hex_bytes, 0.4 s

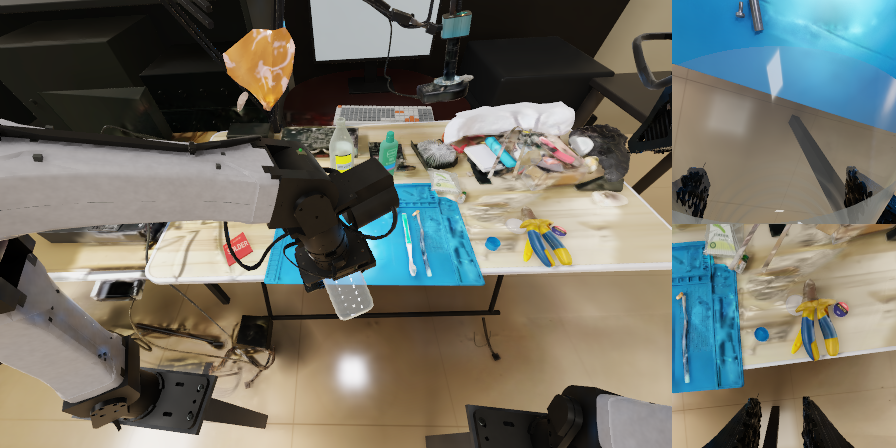R 358 199 270, 6 87 48, 99 0 -12, 23. L -11 421 229, 13 98 13, 94 -17 30, 68. Camera 511, -4 78 63, 100 5 0

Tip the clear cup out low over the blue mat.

800800800800800800BFC98694C84377AB5297F525
